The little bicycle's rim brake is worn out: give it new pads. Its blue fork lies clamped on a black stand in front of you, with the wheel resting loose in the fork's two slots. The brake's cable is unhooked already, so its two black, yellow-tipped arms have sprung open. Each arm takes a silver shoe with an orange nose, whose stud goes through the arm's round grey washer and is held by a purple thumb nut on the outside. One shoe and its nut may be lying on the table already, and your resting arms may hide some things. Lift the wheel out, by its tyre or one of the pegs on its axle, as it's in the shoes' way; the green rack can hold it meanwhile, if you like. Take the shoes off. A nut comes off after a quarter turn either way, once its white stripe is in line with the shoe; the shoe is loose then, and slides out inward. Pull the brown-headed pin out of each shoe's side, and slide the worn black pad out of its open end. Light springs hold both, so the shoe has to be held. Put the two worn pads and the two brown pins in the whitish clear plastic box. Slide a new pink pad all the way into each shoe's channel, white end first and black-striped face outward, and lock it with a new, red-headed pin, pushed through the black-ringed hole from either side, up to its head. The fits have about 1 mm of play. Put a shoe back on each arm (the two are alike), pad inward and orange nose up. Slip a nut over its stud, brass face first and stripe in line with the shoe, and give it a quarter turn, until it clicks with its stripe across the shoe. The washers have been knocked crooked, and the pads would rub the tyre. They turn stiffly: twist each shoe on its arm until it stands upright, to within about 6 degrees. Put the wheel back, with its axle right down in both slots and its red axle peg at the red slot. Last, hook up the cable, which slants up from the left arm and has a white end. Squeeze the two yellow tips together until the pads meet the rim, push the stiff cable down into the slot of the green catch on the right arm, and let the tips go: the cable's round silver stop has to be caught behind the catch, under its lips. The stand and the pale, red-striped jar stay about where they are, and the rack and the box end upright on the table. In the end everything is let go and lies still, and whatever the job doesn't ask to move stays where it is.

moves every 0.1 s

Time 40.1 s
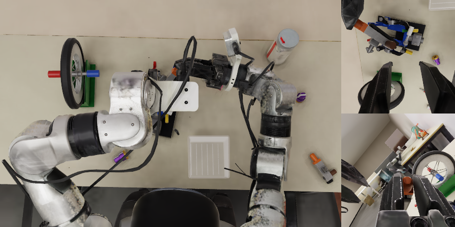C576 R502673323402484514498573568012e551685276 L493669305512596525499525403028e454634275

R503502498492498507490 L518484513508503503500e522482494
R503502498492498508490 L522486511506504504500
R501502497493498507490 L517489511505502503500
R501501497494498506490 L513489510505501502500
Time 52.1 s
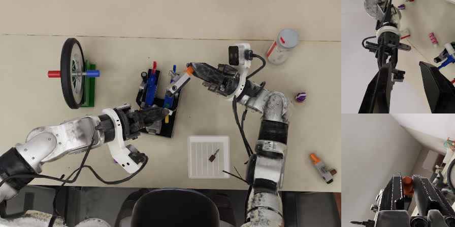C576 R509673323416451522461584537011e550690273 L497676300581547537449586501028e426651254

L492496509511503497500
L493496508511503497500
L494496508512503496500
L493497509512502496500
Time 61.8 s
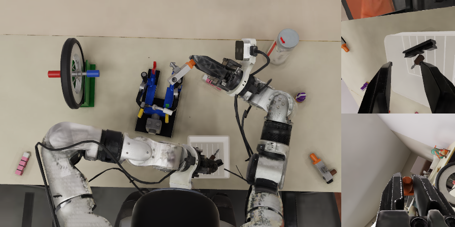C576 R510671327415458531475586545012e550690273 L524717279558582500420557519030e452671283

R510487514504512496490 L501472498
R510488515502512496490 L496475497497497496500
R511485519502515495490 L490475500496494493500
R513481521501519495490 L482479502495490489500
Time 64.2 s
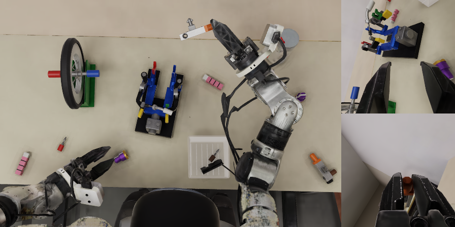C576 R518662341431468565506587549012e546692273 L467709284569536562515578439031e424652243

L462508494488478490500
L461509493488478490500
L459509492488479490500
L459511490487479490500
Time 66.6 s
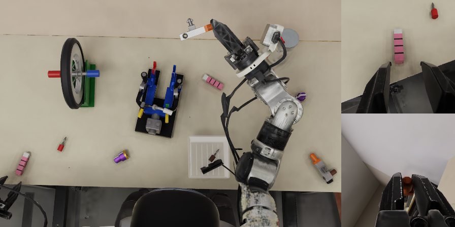C576 R518662341431468565506587549012e546692273 L409725270527562574594501465031e422664232

L486503490495495499500
L488502491496497500500
L491502492497498501500
L493501493497499502500
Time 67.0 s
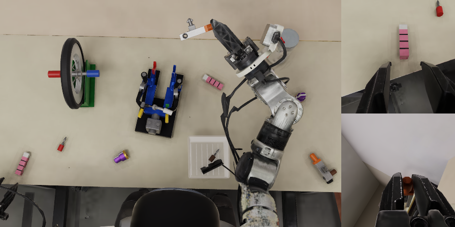C576 R518662341431468565506587549012e546692273 L407725269527562573594499467031e422664231

L495502493497499502500
L495501493497499502500
L495501493497499502500
L496501494
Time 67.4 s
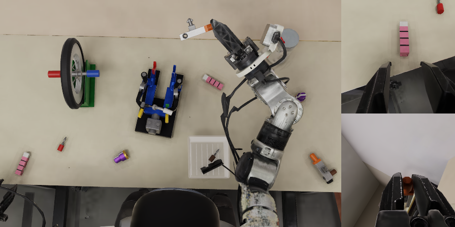C576 R518662341431468565506587549012e546692273 L407725268526564573594498467031e422664231

L497501496
L498500498
hold
hold
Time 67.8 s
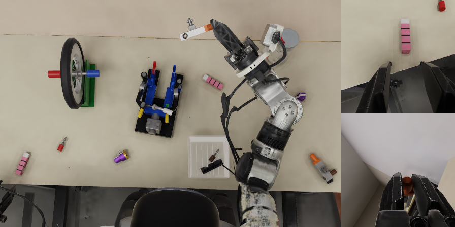C576 R518662341431468565506587549012e546692273 L406725268525565572595499468031e422664231

hold
hold
L501502502
L502504504
L503505504
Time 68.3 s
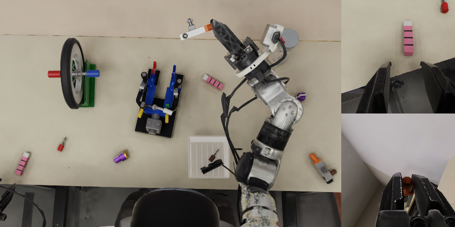C576 R518662341431468565506587549012e546692273 L406725269524564573595500468031e422664231

L504507503
L504507504
L503507503
L504507503499500500500e501503491
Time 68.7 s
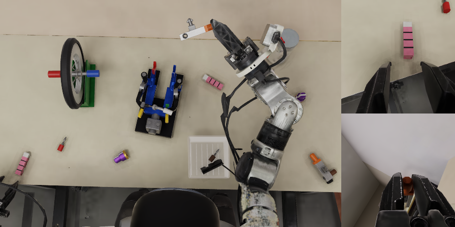C576 R518662341431468565506587549012e546692273 L406727270524565572595500469031e422665231

L504507504e501503491
L504504508
L505503512
L504505507
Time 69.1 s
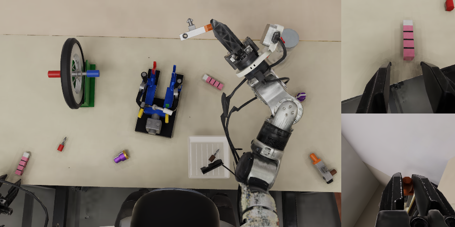C576 R518662341431468565506587549012e546692273 L407729272524565572595500469031e422666229

L503505505500500500500
L503505505
L504505505
L506505506
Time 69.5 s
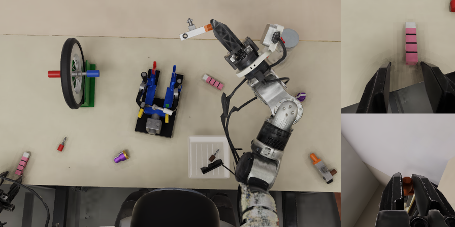C576 R518662341431468565506587549012e546692273 L407730274522565573595501469031e422667230

L506506506
L505507504
L504507501
L502506500
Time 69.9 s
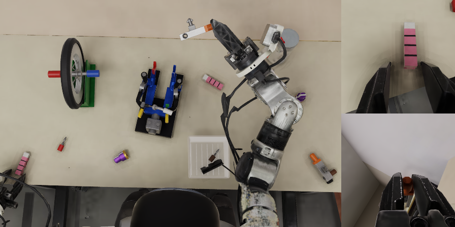C576 R518662341431468565506587549012e546692273 L408732275523565573595501469031e422669230

L502506500
L502504500
L502504499
L500500500500500500500
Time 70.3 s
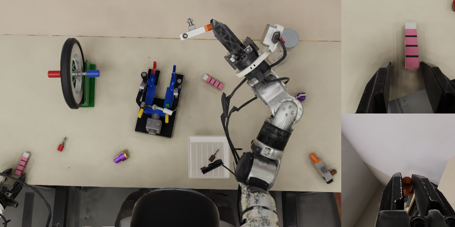C576 R518662341431468565506587549012e546692273 L408733276523564573595502469031e422670230

hold
hold
hold
hold
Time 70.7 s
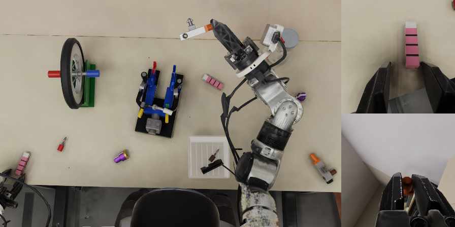C576 R518662341431468565506587549012e546692273 L408733275523564573595502469031e422670230

L503500500499500499500
L505500499498501498500
L505500499499501498468
L504500500499501498468
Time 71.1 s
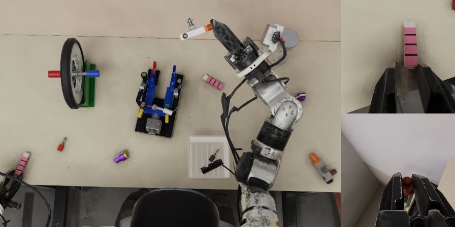C576 R518662341431468565506587549012e546692273 L408733275523565572595501469015e422669230

L503500500500500499483
L503500500500500499488
L502500500500500499488
L502500500500501499488
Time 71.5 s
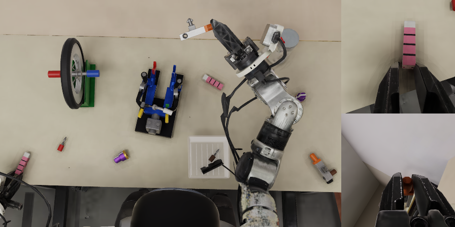C576 R518662341431468565506587549012e546692273 L409733275523565572595501469012e422668230

L504485502502501500490
L506470504505501502490
L514464514514503504490
L520467525523504506490
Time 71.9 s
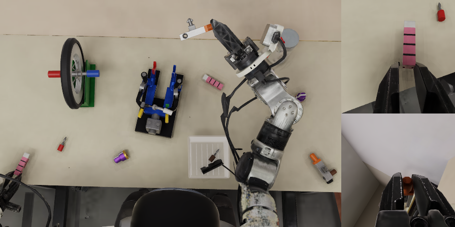C576 R518662341431468565506587549012e546692273 L411725276523562575594505467012e422662232

L522471525525505507490
L525473520523507508490
L525475517522507508490
L526476517522507508490e500505492
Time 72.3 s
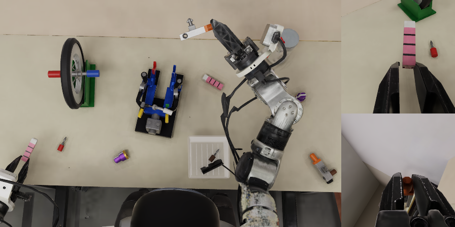C576 R518662341431468565506587549012e546692273 L418716283523542588591524465012e422662231

L528476517521507509490e500505493
L529473519522508510490
L531472521522509510490
L531473520521508510490
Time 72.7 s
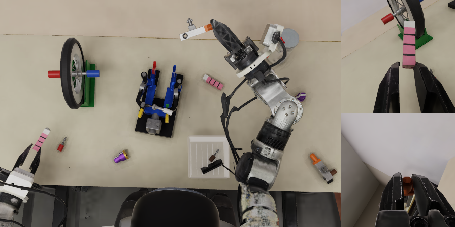C576 R518662341431468565506587549012e546692273 L427708289525523594584543467012e422663230

L532474520520507511490
L533474521520507512490
L533473522520507513490
L532473522520507514490
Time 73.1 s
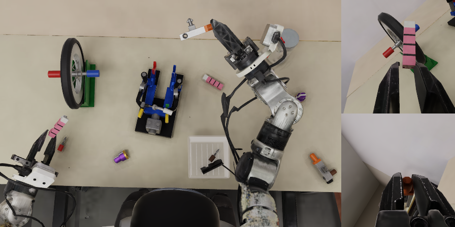C576 R518662341431468565506587549012e546692273 L437701296530507595573562472012e422663231

L533473522520506514490
L533473522520506514490
L533473522519505514490
L533473522519505515490
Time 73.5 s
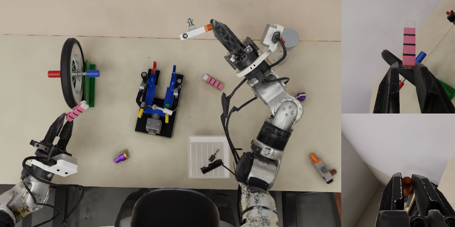C576 R518662341431468565506587549012e546692273 L448693304537492593559579483012e422665233

L533474521518504515490
L533476520518504514490
L523485512512502509490e500514504
L524486512511502509490
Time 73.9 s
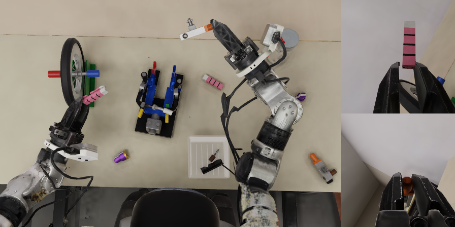C576 R518662341431468565506587549012e546692273 L457687310541482589546589497012e422669236

L528482515513502511490
L525482513512502509490
L525485513512500510490
L529483515514500512490
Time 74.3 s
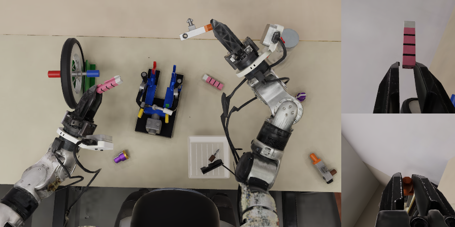C576 R518662341431468565506587549012e546692273 L465682316544475586535593509012e423675240

L526482512513501509490
L526485512512500510490
L529481515515499512490
L525480512514500509490
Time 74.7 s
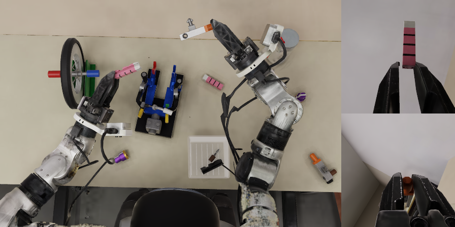C576 R518662341431468565506587549012e546692273 L474678322546469583524595523012e426683247

L524483511513499510490
L524483513513499511490
L524480513514499510490
L521484509511499508490
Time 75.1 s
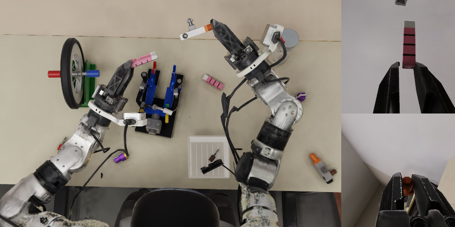C576 R518662341431468565506587549012e546692273 L482675327548465580512593534012e430686254

L519486507509500505490
L517484505508500504490
L514485504508500503490
L513484502507501502490
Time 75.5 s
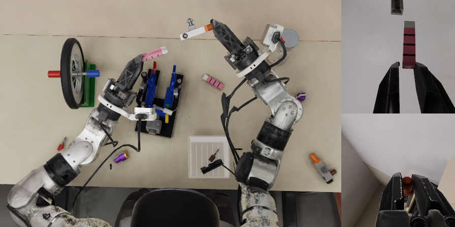C576 R518662341431468565506587549012e546692273 L487674329549464579507592538012e433688258

L512484502507501502490
L511484501507501502490
L511484501507501501490
L511483501507501501490
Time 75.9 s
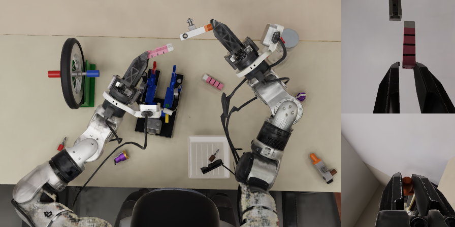C576 R518662341431468565506587549012e546692273 L489673330550464579504592540012e435689260

L510484500507501500490
L507485499506502500490
L505485498505502499490
L505484497505502499490
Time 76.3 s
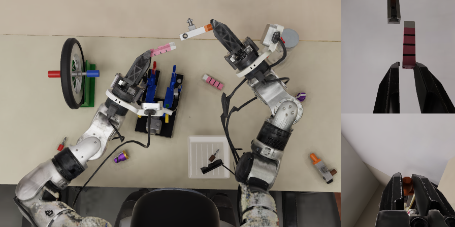C576 R518662341431468565506587549012e546692273 L490674331550463578503591541012e436689262

L505484496505502499490
L504484496506502499490
L504486496505502499490
L502490498503501499490
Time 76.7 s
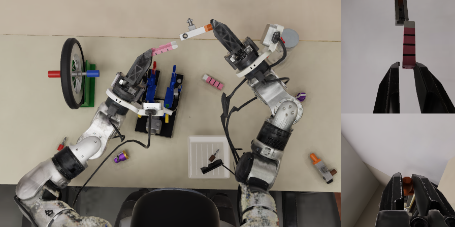C576 R518662341431468565506587549012e546692273 L491671331551460577504590544012e436689262

L501494499
L501498499
hold
hold
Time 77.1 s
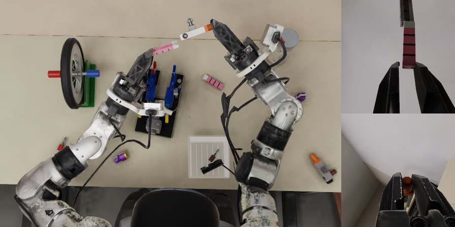C576 R518662341431468565506587549012e546692273 L491669330551459576505589545012e436689262

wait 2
L501500503503500497490
L503500505505500494490
L502501506505500495490
L501504503
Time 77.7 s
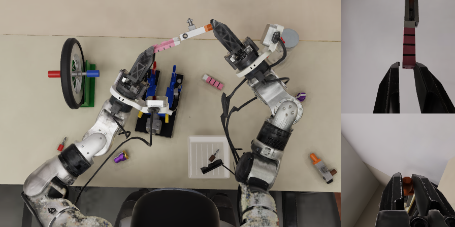C576 R518662341431468565506587549012e546692273 L492669331548452574510587549012e439691264

L500503501
L501502500
L501503501
L501503501
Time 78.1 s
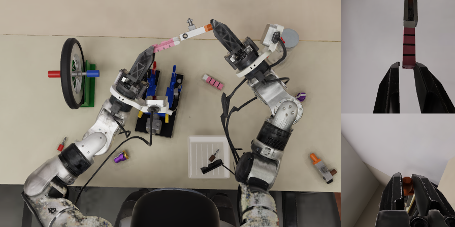C576 R518662341431468565506587549012e546692273 L492669332548452573510586549012e439691264

L501502500
hold
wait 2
L502500500499499499490
L505499500
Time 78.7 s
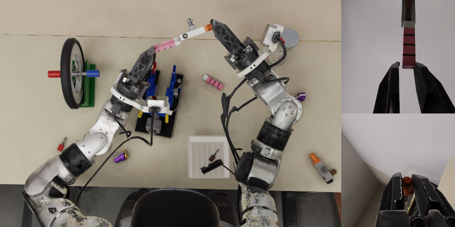C576 R518662341431468565506587549012e546692273 L493669332548453574510587549012e439691264

L506498501
L507498501
L507498502
L507498503
